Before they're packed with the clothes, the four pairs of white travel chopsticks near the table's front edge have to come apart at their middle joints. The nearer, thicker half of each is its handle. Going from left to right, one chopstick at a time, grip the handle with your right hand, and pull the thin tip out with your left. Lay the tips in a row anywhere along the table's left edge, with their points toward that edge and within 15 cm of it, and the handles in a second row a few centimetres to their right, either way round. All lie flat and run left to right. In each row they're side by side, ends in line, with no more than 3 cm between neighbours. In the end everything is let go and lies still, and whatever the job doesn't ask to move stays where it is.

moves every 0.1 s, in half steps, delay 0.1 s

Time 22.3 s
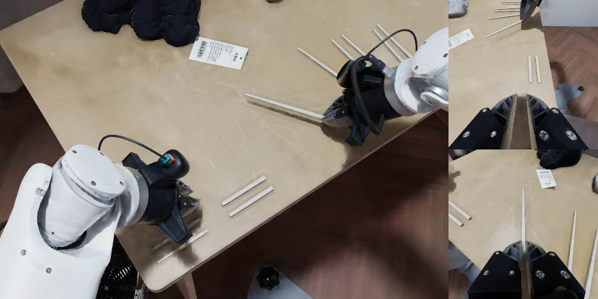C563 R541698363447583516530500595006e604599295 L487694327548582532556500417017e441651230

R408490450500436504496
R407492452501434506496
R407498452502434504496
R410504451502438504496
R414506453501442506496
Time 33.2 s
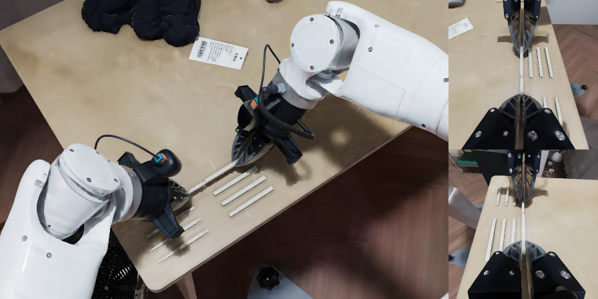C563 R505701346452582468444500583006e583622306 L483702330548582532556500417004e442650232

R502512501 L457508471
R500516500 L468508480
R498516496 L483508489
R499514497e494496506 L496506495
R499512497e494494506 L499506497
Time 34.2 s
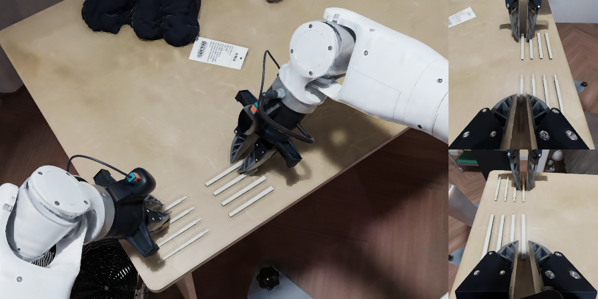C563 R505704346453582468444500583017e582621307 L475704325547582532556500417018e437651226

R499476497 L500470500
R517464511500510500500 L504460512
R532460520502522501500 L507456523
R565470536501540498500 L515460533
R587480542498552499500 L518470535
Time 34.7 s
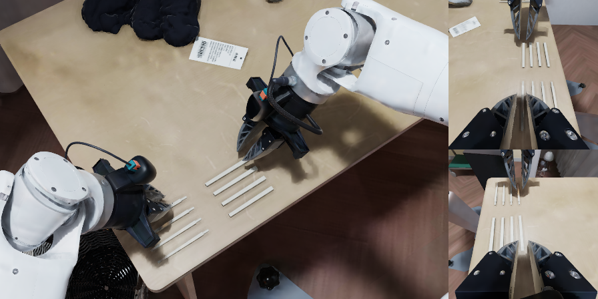C563 R509697349448582474455500589017e588616305 L477697328548582532556500417018e437649229

R605490551499560497500 L519482533
R610498550499564497500 L519488533
R610502547499564497500 L516494527
R613506546498564496500 L512498522
R611506548498562496500 L504500512
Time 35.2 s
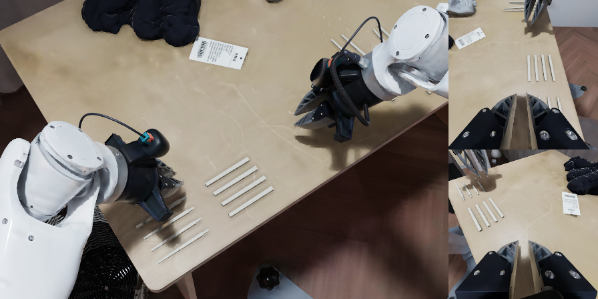C563 R533694363441581506510500599017e602602297 L481694335548582532556500417018e440646236

R611506548498562496500 L501498506
R610510547498564496500
R613512546498564496500
R603516543498558496500
R595516540499552497500
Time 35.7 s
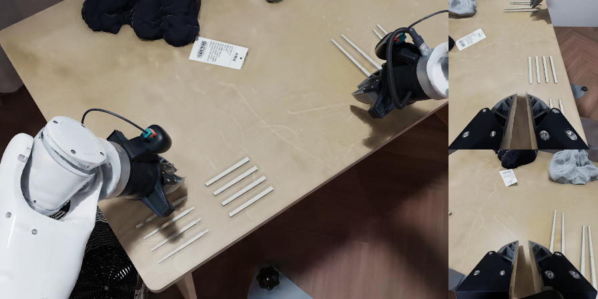C563 R557695376453581535560501580017e605592294 L481694336548582532556500417018e441646237

R565516528498538499500
R543514517498524499500
R516508508500510500500
R507506500
R501504498
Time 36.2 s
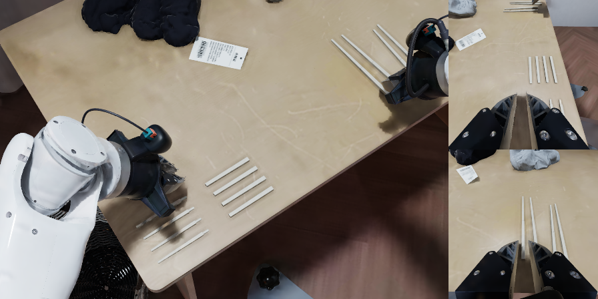C563 R572698383466582546581500559017e605593294 L481694336548582532556500417018e441646237

hold
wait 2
R500516500
R500530500
R498530499
R500524500
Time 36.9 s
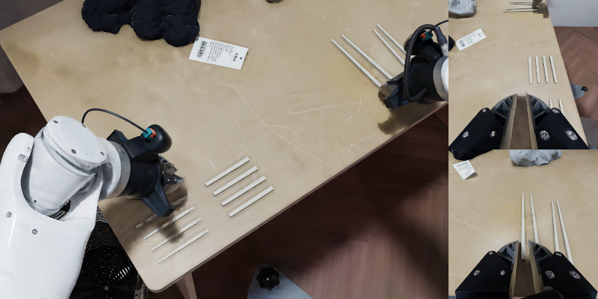C563 R572702383466582546581500559017e605595295 L481694336547582532556500417018e441646237

R500516500
R498512499
R500506500500500500483
R500502500500500500483
R501502498500500500494
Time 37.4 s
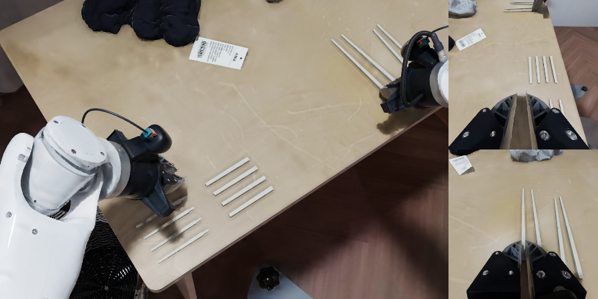C563 R572705383466582547581500559006e604598295 L481694336547582532556500417018e441646237

hold
R501492498
R499482497
R482470491500488500496
R465466485500478500496
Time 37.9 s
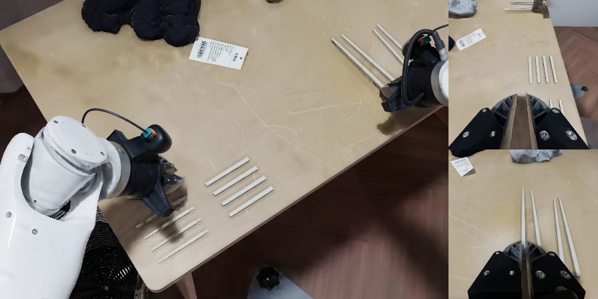C563 R572703382466582546580500560006e605597295 L481694336547582532556500417018e441646237

R433470475500460500496
R411474466502446501496
R393482460501440503496
R385488457500438504496
R384490456500436504496
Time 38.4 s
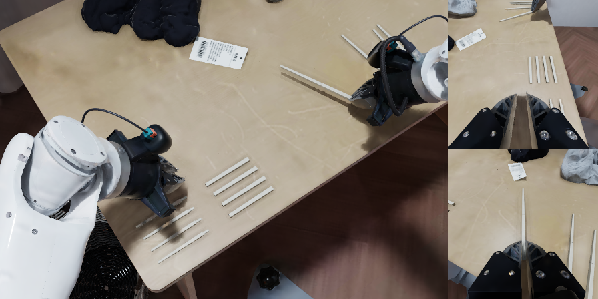C563 R553698373451583526547500588006e604597296 L481694336547582532556500417018e441646237

R386490460501436503496
R387490463502438504496
R382490462501438506496
R384494459500438504496
R383498461502436504496
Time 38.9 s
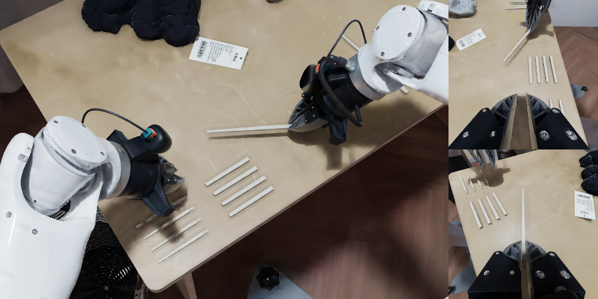C563 R526698360444583493489501599006e596610301 L481694336547582532556500417018e441646237

R393504464502440504496e422562534
R401506467501446503496e416554533
R427506478500464504496
R452506487501478503496
R483506497500490500496
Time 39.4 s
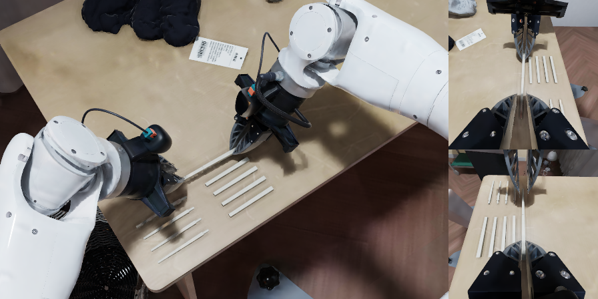C563 R504701351452582469446500584006e580622308 L481694336547582532556500417018e441646237

R491500499
hold
hold
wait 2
L506518501
L511538505
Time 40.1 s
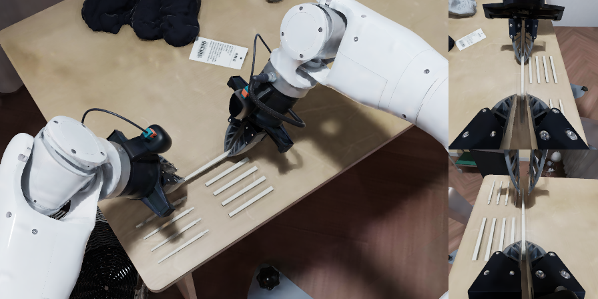C563 R502701350453582468444500583006e577623309 L481694336547582533556500417018e441646237

L512544500
L507536497
L504524498
L502518497
L502510497498502499482
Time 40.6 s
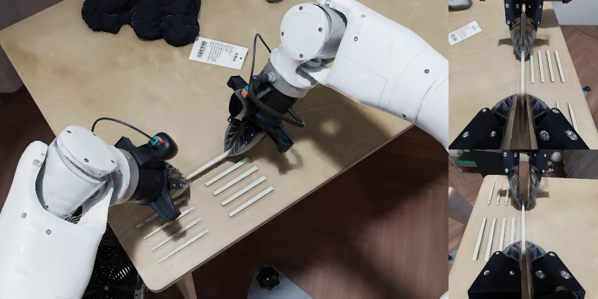C563 R502701350453582468444500583006e577623309 L483701337547582533556501417018e443647238

Re503486507 L502506497498502499482
Re503486507 L503502499500500500494
hold
L499500497
L494500494
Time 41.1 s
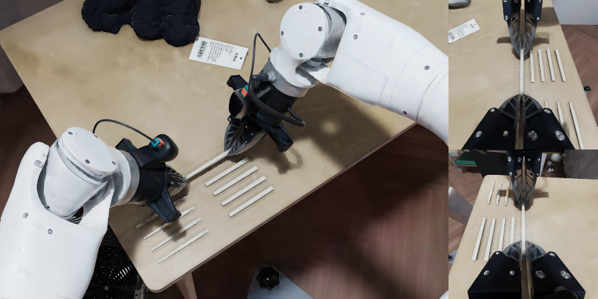C563 R502701351453582468444500583006e577622310 L483702337547582532556500417004e443647237

L479500485
L464500475
R505506503 L453506469
R502510501 L453508469
R500514500 L467510477
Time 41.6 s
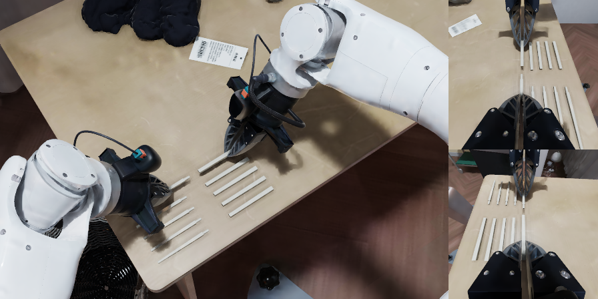C563 R502701350453582468444500583006e577622310 L476702332547582532556500417004e439648233

R498516499 L481510488
R499514497e495496504 L494506494
R499512497e497494505 L498506496
R502506501500500500514 L499504497501500498515
R501500503500500500513 L500504500501500498515
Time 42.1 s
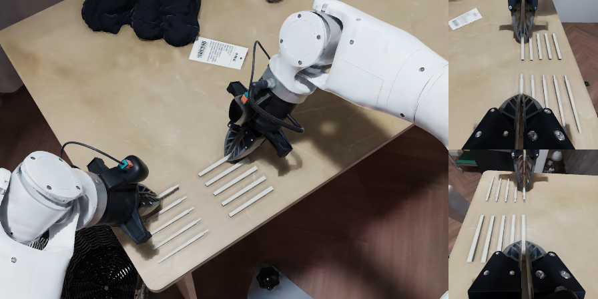C563 R502705350453582467444500583007e576622310 L472704330547582532556500417005e437649230

R499500502500500500509 L498502499498500499511
hold
R500488500 L499484502
R498474499 L499470502
R517462511500512500500 L504458512
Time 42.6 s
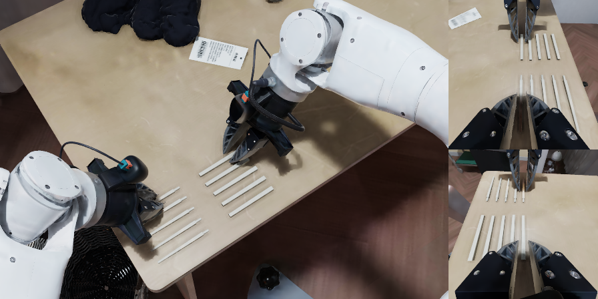C563 R502703350453582467444500583017e578620310 L473703329548582531556499417018e437648231

R537460520500522500500 L508456521
R575470535501538498500 L515462528
R596480543501552498500 L518472532
R618490549501560498500 L518484532
R621496547498562499500 L517490534
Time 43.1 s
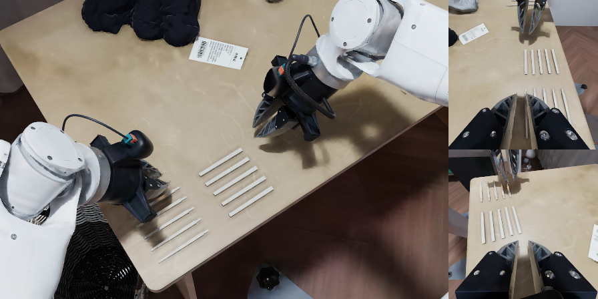C563 R517695359444581485474500596017e591612305 L476694335548582532556500417018e438645236

R626502547498562496500 L514496527
R623504548499562497500 L511498521
R624504546499562497500 L505500510
R625506545498562496500 L501500506
R625510545498560496500
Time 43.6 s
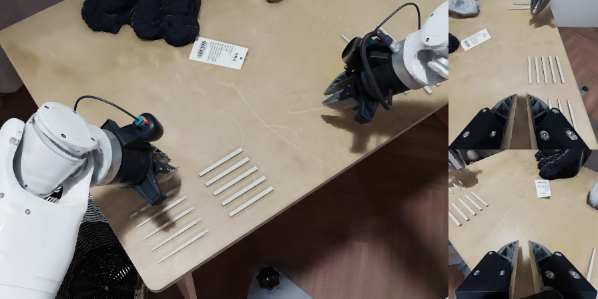C563 R546694373444581518531500595017e603600297 L478693340548582532556499417018e441643241

R626512547498562496500 Le491496499
R618516545498558496500 Le489496498
R608516541499554497500 L494502499
R576516529499538497500
R550514514499522497500
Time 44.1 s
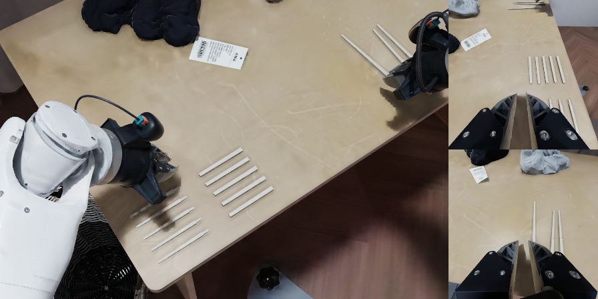C563 R574697385461582543574500567017e605595295 L478693341548582532555500417018e440642242

R520508505500510500500
R506506499
hold
hold
R498518499
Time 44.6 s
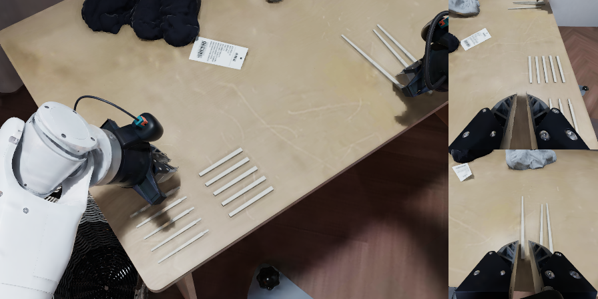C563 R579698386464582545579500562017e605596295 L478694340548582532556500417018e440642242

R498532499
R499534497
R501526498
R503516499
R501512498
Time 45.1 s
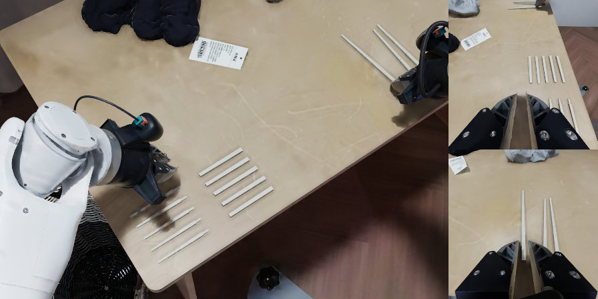C563 R578704386464582545579500562017e604600296 L478694340548582532556500417018e440642242

R501508498500500500483
R501504498500498500483
R501504498498500499494
R501504498498500499495
R498492499500500500495
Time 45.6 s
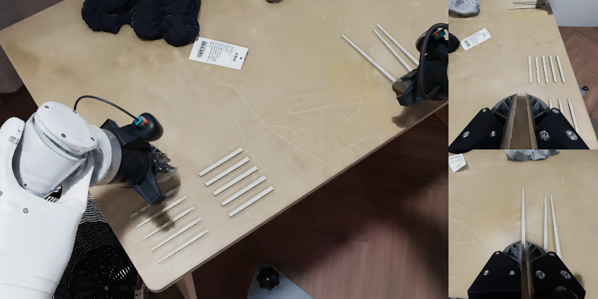C563 R579705387464582545578500562006e603601296 L478694340548582532556500417018e440642242

R498482499
R481470493500488500496
R463466487500478500496
R424470474500462500496
R399476466500448500496
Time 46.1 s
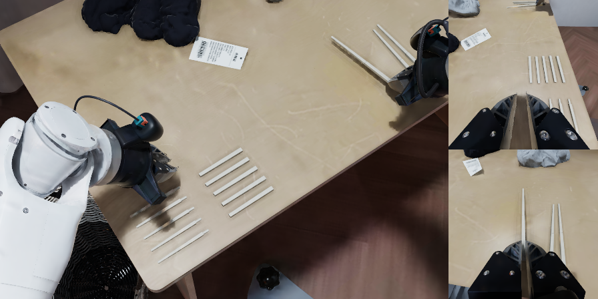C563 R573700383460582540570500571006e604598296 L478694340548582532556500417018e440642242

R381482461501442503496
R376486461501440503496
R371490458501438503496
R369490461502436504496
R370492459501438506496
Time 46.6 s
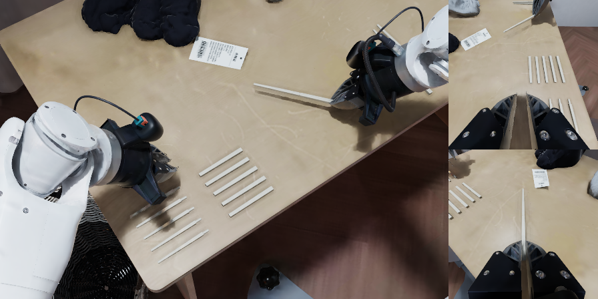C563 R544698371446583512522500597006e600603299 L478694340548582532556500417018e440642242

R371492462500440504496
R373496461501438503496
R373498461501438503496e420562538
R383504465501442503496e414556536
R385506469501448506496
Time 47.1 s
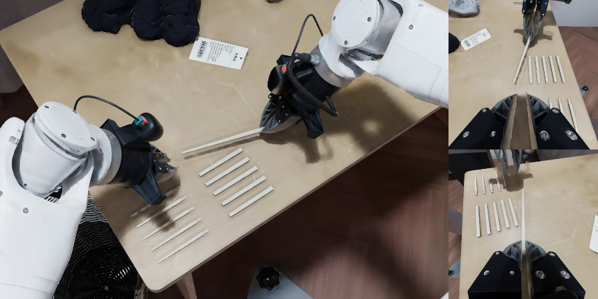C563 R514699359447582479465501594006e586617307 L478694340548582532556500417018e440642242

R421508479502464501496
R449508487500478500496
R482504498500492500496
R494500501
hold
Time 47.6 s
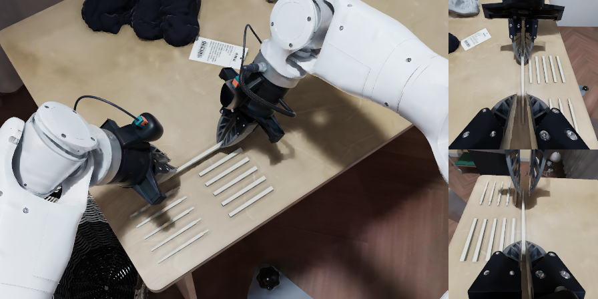C563 R499701354453582467444500583006e572622312 L478694340548582532556500417018e440642242

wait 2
L506518501
L510536504
L513540498
L509534496
L506524499
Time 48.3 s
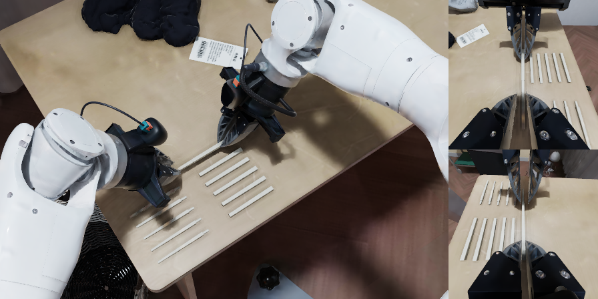C563 R499701355453582468444500583006e572622312 L479699341548582532556500417018e441643242

L504518498
L502510497500500500482
Re501488506 L502508497500500500482
Re500486507 L502506497500500500494
L502504497
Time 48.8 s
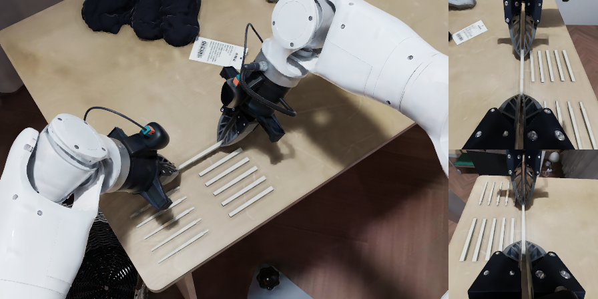C563 R499701355452582468444500583006e572621312 L480701341548582532556500417004e442643242

L499504494
L495502492
L480502483
L465502473
R500506500 L455508470
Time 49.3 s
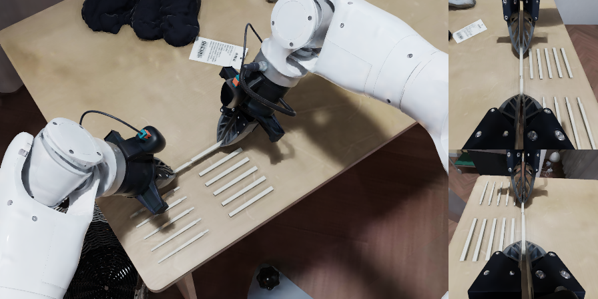C563 R499701355452582468444500583006e572621313 L477701339547582532556501417004e441644240

R500512500 L456510473
R498516499 L469512481
R498516496 L483510489
R499514494e495494504 L496506495
R499512497e497492505 L499506497
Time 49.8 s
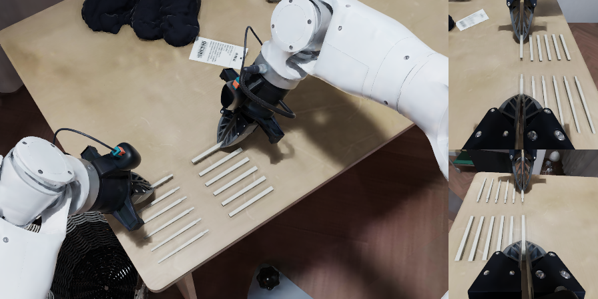C563 R499703355452582468444500583006e571621313 L469703334547582532556500417004e436645235

R503506502501500498514 L500504500500500500515
R502502501500500500513 L500504500500500500515
R501502498500500500509 L500502500500500500511
R501500498
R501488498 L500486500
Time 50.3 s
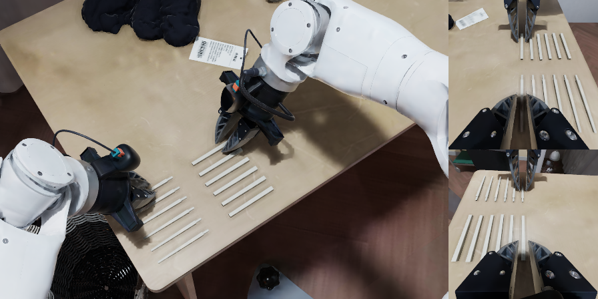C563 R499704355452582468444500583017e571620313 L469704334547582532556501417017e436645235

R501476498 L500472500
R517464506500508500500 L504460512
R534460514500518500500 L508456521
R570470524500534500500 L516460531
R593480529500546500500 L518470535
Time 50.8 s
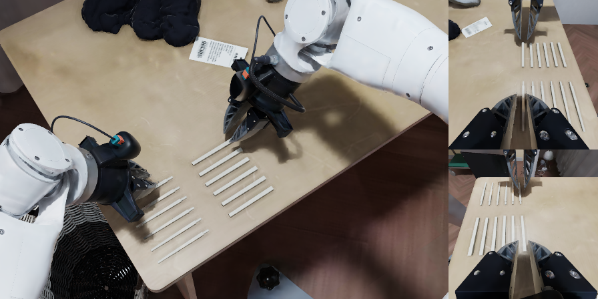C563 R504697357449582473453500588017e578616311 L471697337547582532556500417017e436644237

R617492535499556497500 L519484533
R623496536498560499500 L518490532
R630502533499560497500 L514494527
R632504535499560497500 L511496521
R628506532499560497500 L505500510
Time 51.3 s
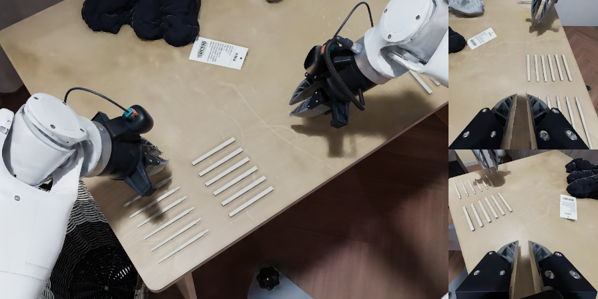C563 R532694368442581503504500600017e597605301 L475693344547582532556500417017e439640244

R632506535498560496500 L501500506
R631508532497560498500
R632508535498562496500
R634510534498562496500
R632512535499560497500
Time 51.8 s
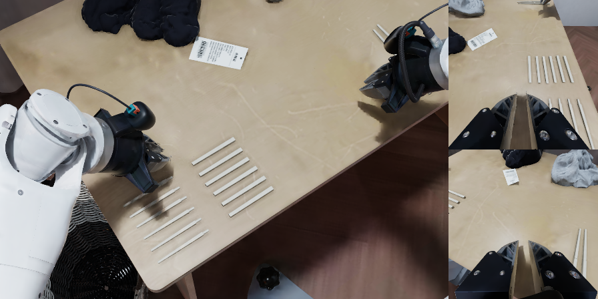C563 R564694379452581533558501582017e605594295 L475693345547582532556500417017e440639245

R619516532499554497500
R604518527497548498500
R571516518498532499500
R543516510498520499500
R516512501498510499500
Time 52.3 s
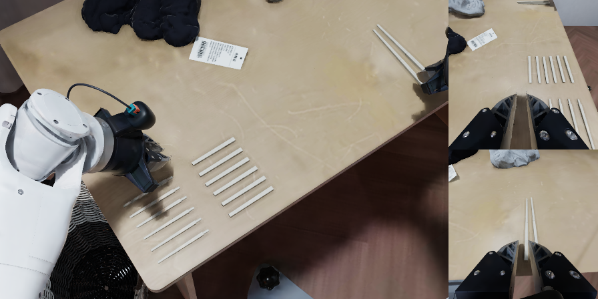C563 R589697386470582549585500552017e606593294 L475693345547582532556500417017e440639245

R506506499
R499504497
R499504497
R499504497
R499504497
R499504497
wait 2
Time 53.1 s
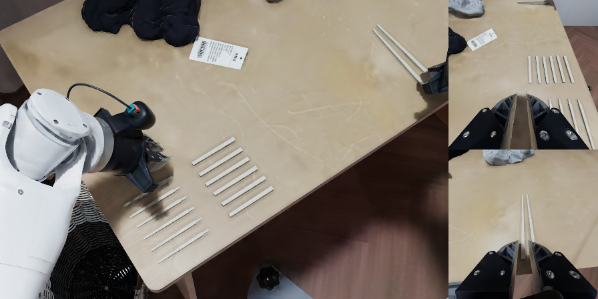C563 R590698387472582550587500550017e605594294 L475693345547582532556500417017e440639245

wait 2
R500514500
R500528500
R498532499
R500526500
R500516500
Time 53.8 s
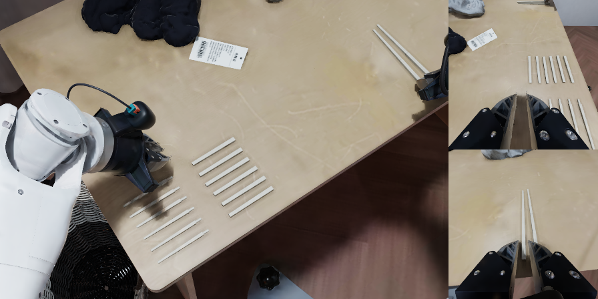C563 R590703386472582549587500549017e605597295 L475693345547582532556500417017e440639245

R500510500
R500504500502498501483
R500502500500498500483
R501504498500500500494
R501504498500500500496
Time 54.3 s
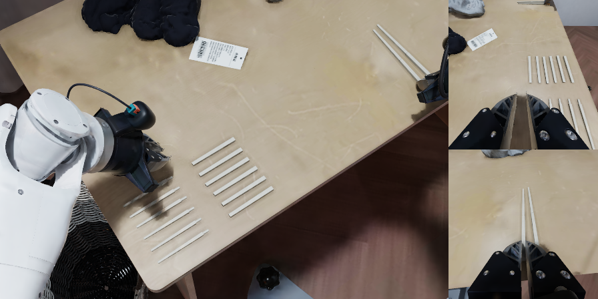C563 R590705387471582550587500550006e604598296 L475693345547582532556500417017e440639246

R501492498
R499480497
R482470496500490500496
R464462494501480498496
R427466485502466501496
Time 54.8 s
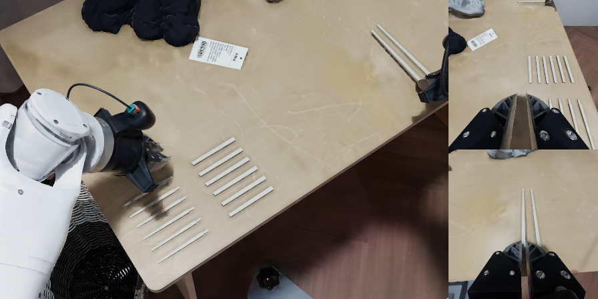C563 R588702385469582548584500554006e605596295 L475693345547582532556500417017e440639246

R400472478501454503496
R378482473501444503496
R370484474503440502496
R363490471502438504496
R363490471501438506496
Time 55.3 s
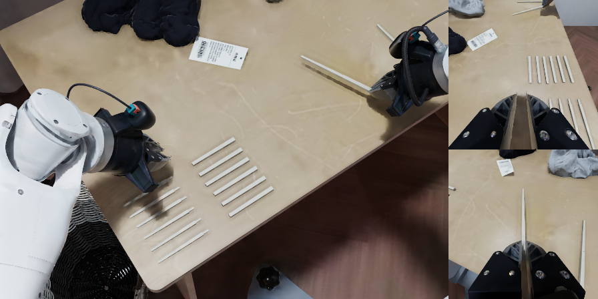C563 R562698377452583528550500586006e603597296 L475693345547582532556500417017e440639246

R361490473501440506496
R368490474502440504496
R363488474502438504496
R365488475502440504496
R362492476502440504496e418564541
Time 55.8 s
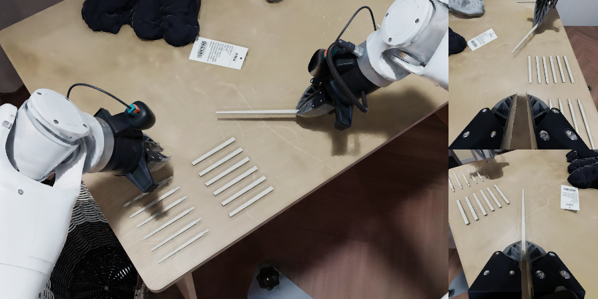C563 R529698367444583497495501600006e593609304 L475693345547582532556500417017e440639246

R366500473501438503496e403562543
R377502475500446504496
R392506480501454503496
R426506490501470503496
R452506494501480503496
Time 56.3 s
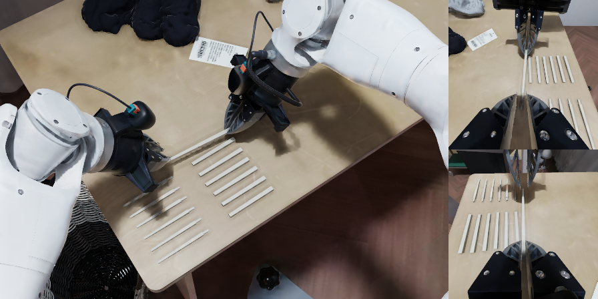C563 R500700360451582470449501586006e571620313 L475693345547582532556500417017e440639246

R485504502502492501496
R494500501
R501498503
hold
hold
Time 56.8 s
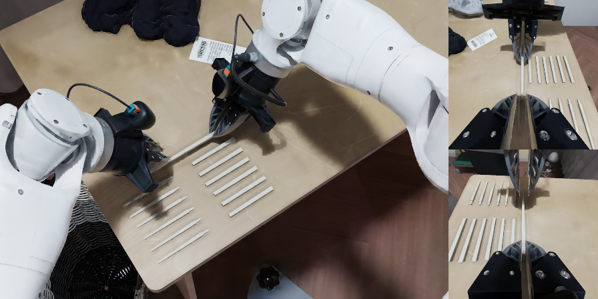C563 R496701359452582468444500583006e565621315 L475693345547582532556500417017e440639246

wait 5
L506518501
L511536505
L511540502
L507534500
L504522498
L502516497
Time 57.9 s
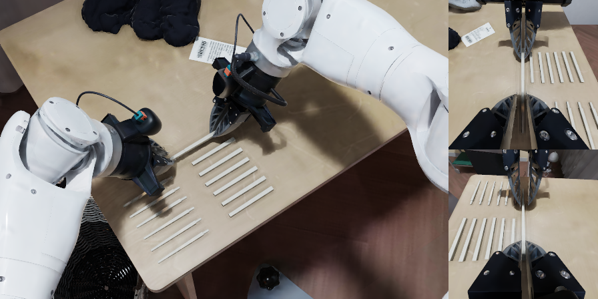C563 R496701359452582468444500583006e566621315 L477700346547582533556501417017e443639247

L502510497498500499482
Re499488506 L502506497498500499482
Re499486506 L503502499499500497494
hold
L497500498
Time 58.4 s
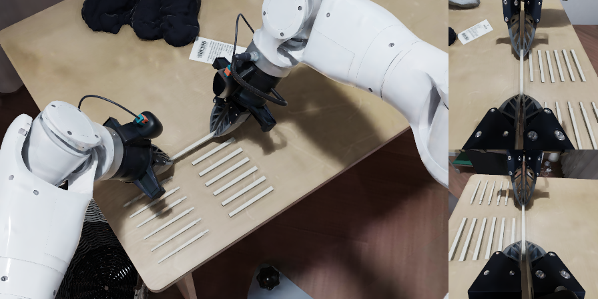C563 R496701360452582468444500583006e566620315 L477702346548582532556500417004e443639247

L494500494
L477500484
L464500475
R503506502 L455506470
R502512501 L455510470
